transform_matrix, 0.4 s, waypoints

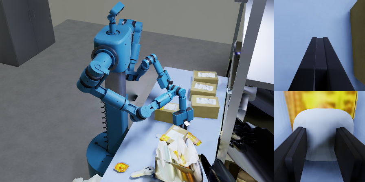R 529 -133 16, 13 -7 -99, -74 -66 -5, 25. L 382 130 134, 48 -8 -88, -7 -100 5, 0. Base. Camera 590 -1613 1330, -21 80 -56, 97 26 0
right matrix: 0.654 -0.745 0.131 0.529 -0.744 -0.665 -0.066 -0.133 0.136 -0.055 -0.989 0.016; gripper: 0.025
left matrix: 0.876 -0.072 0.477 0.382 -0.037 -0.996 -0.083 0.130 0.481 0.055 -0.875 0.134; gripper: 0.000
base: 0.000 0.000 0.000

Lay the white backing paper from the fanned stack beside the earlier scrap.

right matrix: 0.656 -0.744 0.128 0.523 -0.743 -0.666 -0.066 -0.126 0.134 -0.052 -0.990 0.016; gripper: 0.024
base: 0.000 0.000 -0.001
